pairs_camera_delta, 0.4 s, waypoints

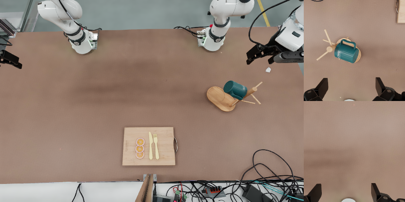R -595 -143 644, 1 26 97, -100 3 0, 90. L 447 -162 643, -1 33 94, -100 2 -2, 90. Camera 1040, -2 -35 -94

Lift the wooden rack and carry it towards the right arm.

L: position x=+15 y=+14 z=+25 rotation rx=-0.2 ry=+1.9 rz=+4.6 grip=-33
